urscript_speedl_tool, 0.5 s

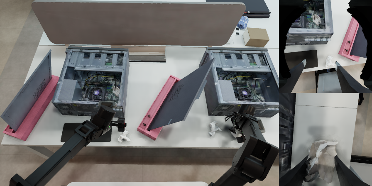R 543 977 331, 41 91 10, 7 7 -99, 58. L -125 842 334, 16 84 51, 98 -11 -14, 82. Camera 999, 1 86 50, 100 -1 0

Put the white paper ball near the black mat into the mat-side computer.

speedl(in_tool([0.000, -0.001, 0.001, 0.00, 0.00, 0.00]), a=5) # right
rq_move(204) # right
speedl(in_tool([-0.140, 0.079, 0.053, -0.20, -0.23, 0.73]), a=5) # left
rq_move(7) # left
